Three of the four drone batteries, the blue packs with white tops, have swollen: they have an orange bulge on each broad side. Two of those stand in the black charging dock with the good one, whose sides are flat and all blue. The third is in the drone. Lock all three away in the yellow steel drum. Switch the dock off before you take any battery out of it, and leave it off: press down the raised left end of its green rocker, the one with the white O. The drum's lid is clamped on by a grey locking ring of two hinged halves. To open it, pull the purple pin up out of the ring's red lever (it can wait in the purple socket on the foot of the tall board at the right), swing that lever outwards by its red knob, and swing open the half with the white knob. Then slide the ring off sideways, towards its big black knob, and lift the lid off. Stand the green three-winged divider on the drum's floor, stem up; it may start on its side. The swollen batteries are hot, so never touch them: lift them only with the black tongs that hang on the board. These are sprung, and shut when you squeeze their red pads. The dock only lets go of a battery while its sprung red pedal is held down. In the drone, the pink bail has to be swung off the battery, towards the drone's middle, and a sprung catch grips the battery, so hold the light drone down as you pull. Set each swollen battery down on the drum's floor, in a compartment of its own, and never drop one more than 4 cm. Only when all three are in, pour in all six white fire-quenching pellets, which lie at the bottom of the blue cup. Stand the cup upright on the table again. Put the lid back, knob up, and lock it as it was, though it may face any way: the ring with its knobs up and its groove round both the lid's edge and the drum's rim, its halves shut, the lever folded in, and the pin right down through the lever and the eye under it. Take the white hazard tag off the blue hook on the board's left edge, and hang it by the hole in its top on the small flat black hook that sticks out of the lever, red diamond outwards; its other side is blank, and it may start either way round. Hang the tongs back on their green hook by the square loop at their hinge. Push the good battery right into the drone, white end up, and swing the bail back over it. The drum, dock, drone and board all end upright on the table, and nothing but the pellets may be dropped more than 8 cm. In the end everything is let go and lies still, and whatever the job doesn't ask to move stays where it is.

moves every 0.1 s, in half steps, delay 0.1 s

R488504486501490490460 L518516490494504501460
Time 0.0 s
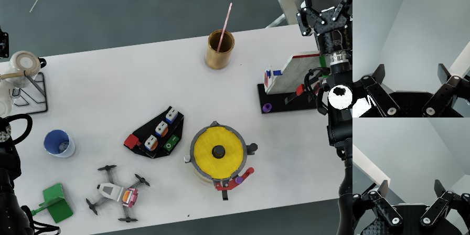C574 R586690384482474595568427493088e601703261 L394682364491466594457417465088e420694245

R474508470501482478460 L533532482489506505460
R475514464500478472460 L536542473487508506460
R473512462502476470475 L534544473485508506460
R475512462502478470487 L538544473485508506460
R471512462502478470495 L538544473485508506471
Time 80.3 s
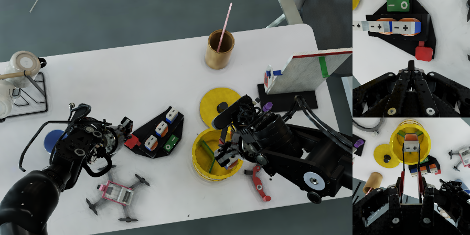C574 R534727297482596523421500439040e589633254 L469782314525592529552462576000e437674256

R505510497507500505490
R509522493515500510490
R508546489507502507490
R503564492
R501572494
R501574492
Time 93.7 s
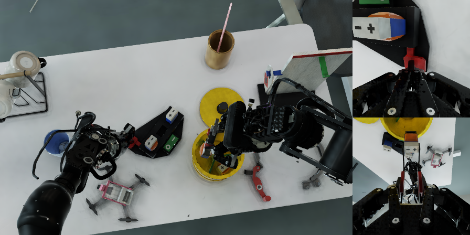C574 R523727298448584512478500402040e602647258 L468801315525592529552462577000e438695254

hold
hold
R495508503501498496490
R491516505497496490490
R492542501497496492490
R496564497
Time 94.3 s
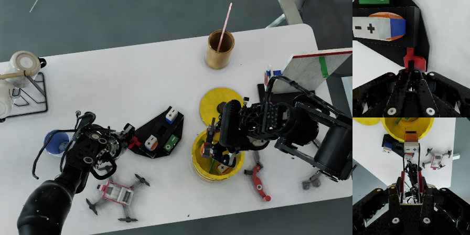C574 R522729299450586510480500402040e599648260 L468801315525592529552462577000e438695254

R501576494
R499576494
R499572494
R501568496
R501558496
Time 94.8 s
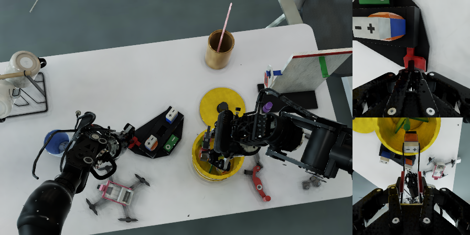C574 R522746299451587510480500402040e596655265 L468801315525592529552462577000e438695254

R501550496
R498540498
R500536498
R500528498
R500524498
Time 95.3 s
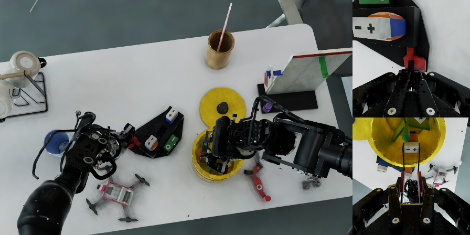C574 R522757298451587510480500402040e594661268 L468801315525592529552462577000e438695254

R498520500
R500518498
R500510498
R500510500
R498514500
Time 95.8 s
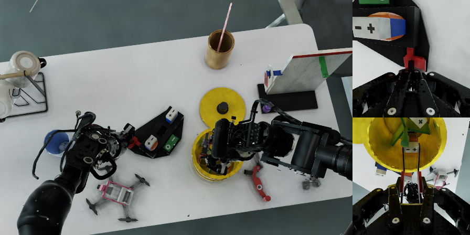C574 R522761298451587510480500402040e594663269 L468801315525592529552462577000e438695254

R498518498
R498516498
R500510500
R500504500e506510499
hold
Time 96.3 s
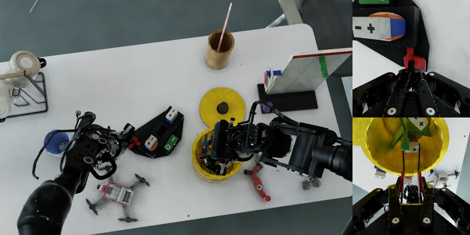C574 R522764298451587510481500402040e593665270 L468801315525592529552462577000e438695254

hold
hold
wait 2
R500502500500500500514
R500500500
hold
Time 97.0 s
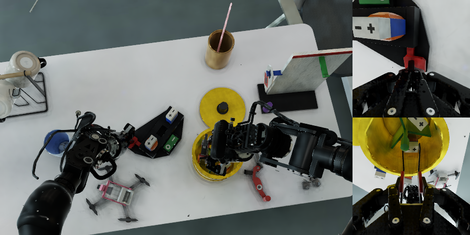C574 R522764298451587510480500402047e594666270 L468801315525592529552462577000e438695254

R500500500500500500490
R500474500500500500488
R500448500500500500491
R497430504
R500426502
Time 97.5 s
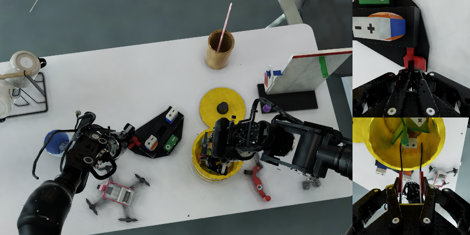C574 R522757298451587509480499402047e595662268 L468801315525592529552462577000e438695254

R500424502
R500424502502500502507
R480436509502506502500
R464450515502510502500
R447476517502512500500
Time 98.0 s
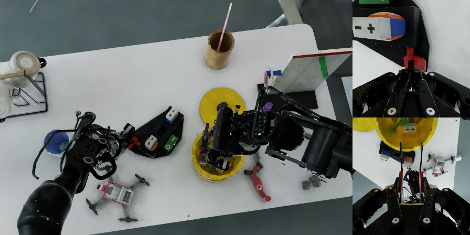C574 R520740299451586511477499403047e596654265 L468801315525592529552462577000e438695254

R439498519502516500500
R435512517502514500500
R437518515502514500500
R439522514500516502500
R439526514500516502500
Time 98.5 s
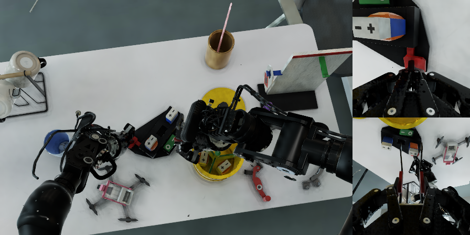C574 R504740304452585520462500407047e585656270 L468801315525592529552462577000e438695254

R443528514502514502500
R448528511500512502500
R459526506500510500500
R463522507502510500500
R469518504500508500500
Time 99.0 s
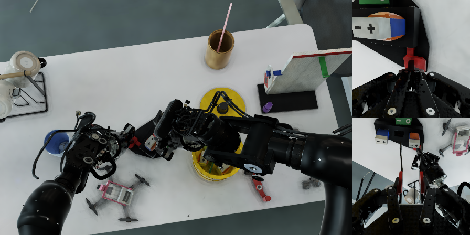C574 R492746308454585526451500413047e573662273 L468801315525592529552462577000e438695254

R475516505500506502500
R479514505500506502500e485524504
R483512504
R488512502500504500500
R490510503
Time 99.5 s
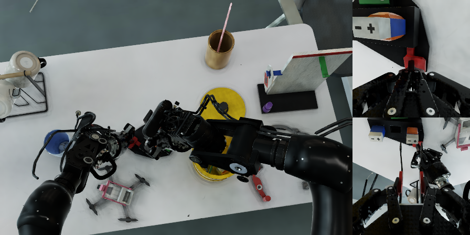C574 R487749310455584529446500416047e568667274 L468801315525592529552462577000e438695254

R488510502500504500500
R488508502
R486508502500504500500
R488508502
R492506501
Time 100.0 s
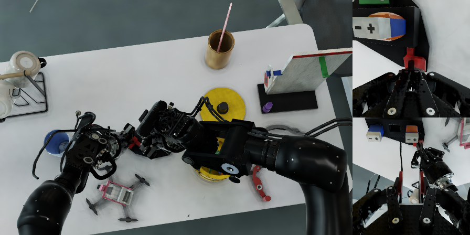C574 R484751310456584530443500418047e565669274 L468801315525592529552462577000e438695254

hold
hold
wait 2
R500506500502502502500
R500512502503504505500
R502522498
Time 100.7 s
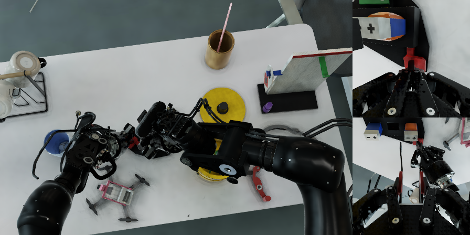C574 R483752311455583532442500418047e564670274 L468801315525592529552462577000e438695254

R504530499
R502528498
R500524498
R500518500
R500516500
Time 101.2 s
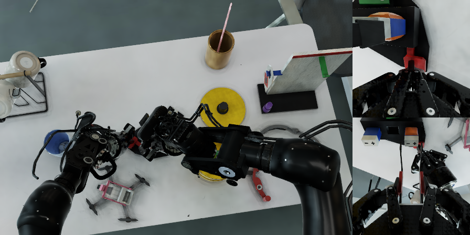C574 R483758311455583533442500419047e564674274 L468801315525592529552462577000e438695254

R500510500
R500510498e504518501
R500512500e504522501
R504516501
R502516500
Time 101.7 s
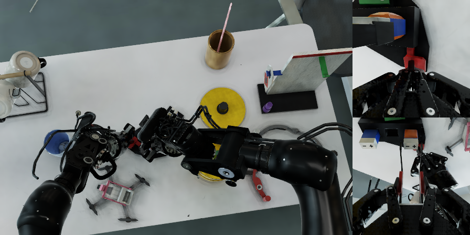C574 R483761311455583533442500419047e564677275 L468801315525592529552462577000e438695254

R500510498
R500504498
hold
hold
R500500500500500500490
hold
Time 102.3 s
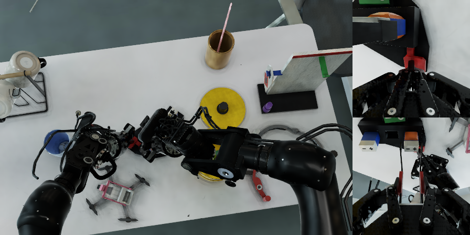C574 R483763311455583533442500419046e563678274 L468801315525592529552462577000e438695254

R500500500500500500460
R500500500500500500460
R500500500500500500460
R500500500500500500460
R500500500500500500460
R500490500
R500480500
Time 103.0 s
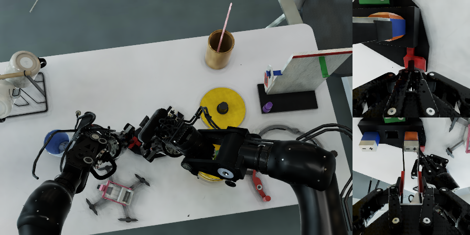C574 R483763310455583532442500419040e564678274 L468801315525592529552462577000e438695254

R500464502
R500456502
R500448502
R502442502
R518432505502514500490
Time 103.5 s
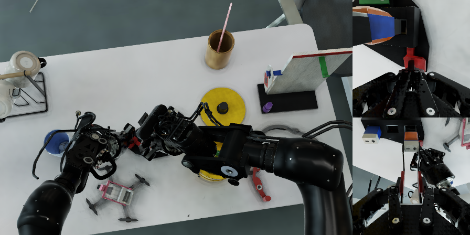C574 R483754310455583532442500419040e566672274 L468801315525592529552462577000e438695254

R534424505502526500490
R542426502502532500490
R546430503504536501490
R546434501502536500490e498400471
R548432503502536498490
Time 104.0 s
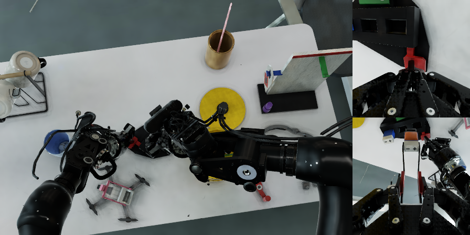C574 R493737309465584542422499438040e571659272 L468801315525592529552462577000e438695254

R549426509508534499490
R552434505506534499490
R558446502504534499490e484416439
R556452504504534499490e486430441
R559468500504532499490
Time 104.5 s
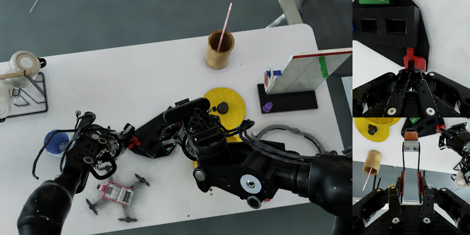C574 R508724309482584552405500468040e567635260 L468801315525592529552462577000e438695254

R563478499504532499490
R567494496500532498490e493468463
R563498499502530500490
R549506499502524500490
R545510498500522498490e486488482
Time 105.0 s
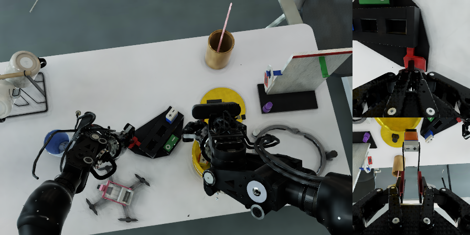C574 R524721309498583556400500497040e566627251 L468801315525592529552462577000e438695254

R537510497500518498490e477486478
R527506498502512498490
R521508497500510500490
R518508499500510500490
R518508499500510500490e471492480
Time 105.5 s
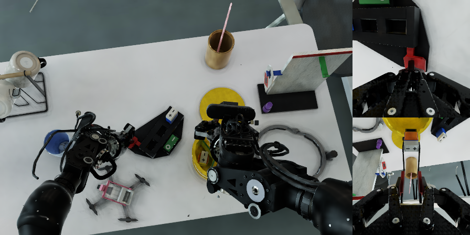C574 R532724309506583556401500511040e563626248 L468801315525592529552462577000e438695254

R517508496498508500490e465490475
R512502500501504496490
R512504500500506498490
R512504500502506500490
R514506498500506500490e487498492
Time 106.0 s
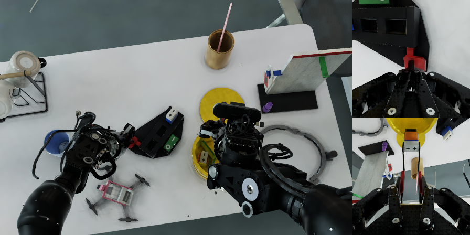C574 R535725308511583555402500518040e559625246 L468801315525592529552462577000e438695254

R508506497e485498492
hold
hold
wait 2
R499502504498500502490
R501506508495498503490
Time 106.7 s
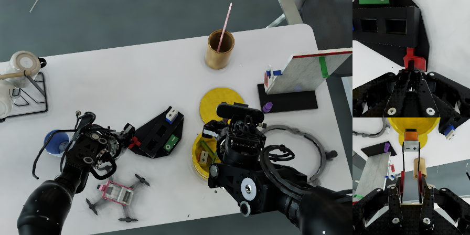C574 R537726308512583554402500520040e557625245 L468801315525592529552462577000e438695254

R503530508
R502550502
R503564496
R503568496
R503570496
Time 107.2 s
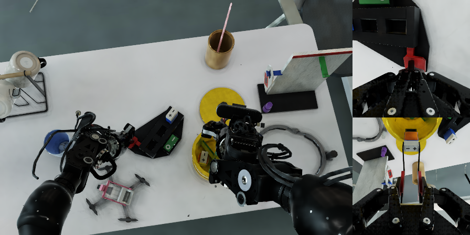C574 R537736310510584554402499520040e556630251 L468801315525592529552462577000e438695254

R503568496
R503562496
R502558498e503546539
R500548500e511542536
R503542496
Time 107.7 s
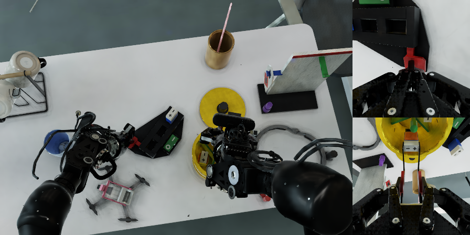C574 R537751310510584554402499519040e552640260 L468801315525592529552462577000e438695254

R502532498
R500528498
R500524498
R500520498e510522516
R500516500e514520516
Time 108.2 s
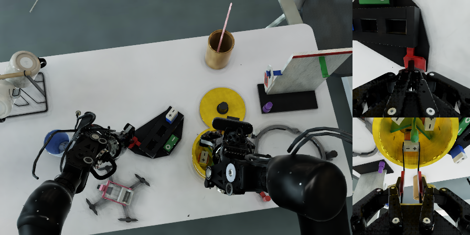C574 R537758309510584553402499519040e552646264 L468801315525592529552462577000e438695254

R502516500
R502516500
R500514500
R500514500
R500514500
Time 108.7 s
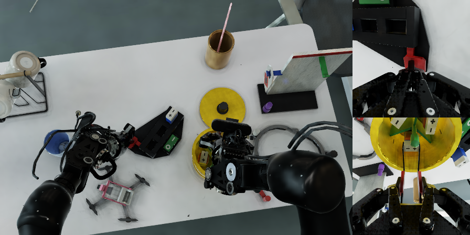C574 R537762309510584553402499520040e553650266 L468801315525592529552462577000e438695254

R500510500
R500504500
hold
hold
R500500500500500500514
hold
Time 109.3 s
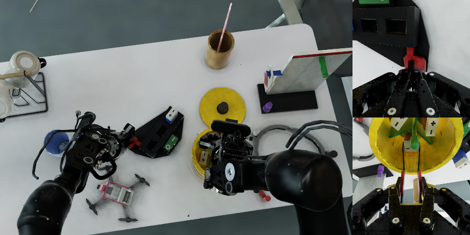C574 R537764309510584553402499520041e553651267 L468801315525592529552462577000e438695254

hold
R500500500500500500490
R500474500500500500488
R500446500500500500491
R500428502
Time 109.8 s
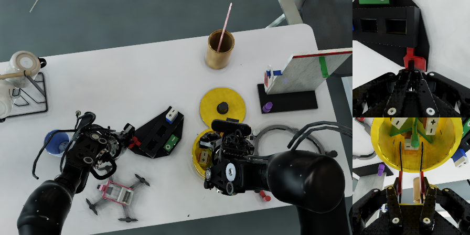C574 R537760309510584553402500519047e554648265 L468801315525592529552462577000e438695254

R500424502
R500420502
R498420502502500500507
R480438513502486500500
R462456523500472500500
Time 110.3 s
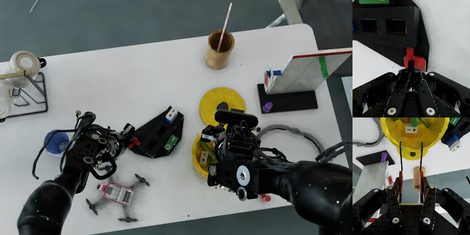C574 R536742310509584553401500517047e558635258 L468801315525592529552462577000e438695254

R458478528502468502500
R455494530502466502500e492502501
R456508526500464500500e493512509
R456510528500462500500
R458514524498464500500
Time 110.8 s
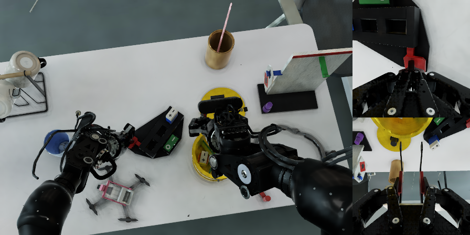C574 R524738317491584554401499484047e559635257 L468801315525592529552462577000e438695254

R458514526500466500500
R456518526500464500500
R458520524500464500500e516538533
R460524525500464500500e517544535
R462526525498466502500
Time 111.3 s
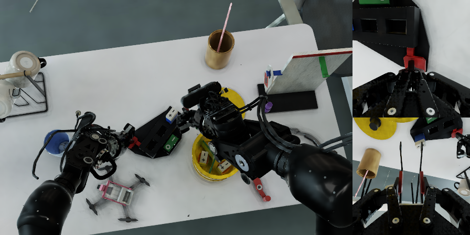C574 R512742324473583548413500451047e559642263 L468801315525592529552462577000e438695254

R467524521500470500500
R469524520500472500500
R474522514498476500500e505540521
R480518513500482500500e509538520
R482514510500486502500
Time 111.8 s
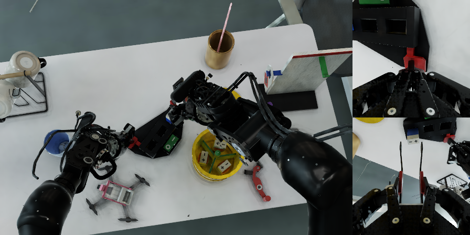C574 R504747329461583539429501429047e559652269 L468801315525592529552462577000e438695254

R487512508498488500500
R487512506498488500500
R491510507500490500500
R491510505500492500500e507524509
R491510505500492500500e509526509
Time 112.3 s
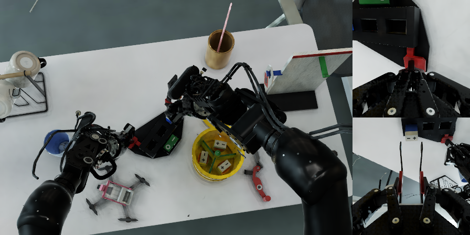C574 R500750332456583535438500421047e558658271 L468801315525592529552462577000e438695254

R493510505498492502500
R491508505498492500500
R493506503
hold
hold
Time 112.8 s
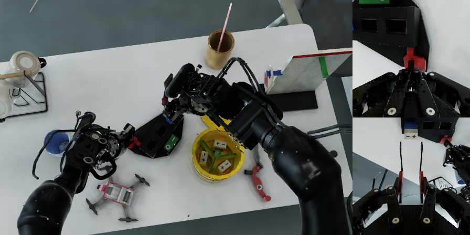C574 R498752333454583532443500418047e558662272 L468801315525592529552462577000e438695254

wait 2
R505506497500504500500
R507512495500508502500
R503520496
R502526500
R500526500
